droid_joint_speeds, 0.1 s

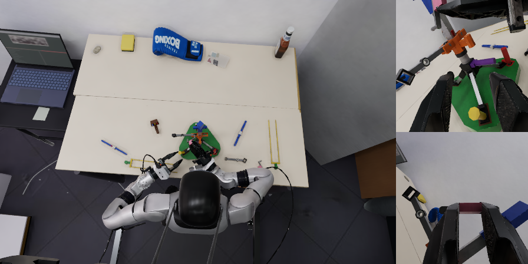R joints -55 -45 90 -41 -10 36 -53, 246 41 196, 65 67 36, 8 -54 84, 19. L joints 19 62 -21 -21 -11 -40 -3, 206 99 123, 64 -77 3, -67 -58 -46, 34. Camera -13 14 1079, 33 1 -94, 6 -100 1

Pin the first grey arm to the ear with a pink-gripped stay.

[0.00, 0.02, 0.03, 0.01, -0.03, 0.01, -0.01, 1.00, 0.02, -0.24, 0.27, 0.16, 0.70, -0.05, 0.36, 0.58]
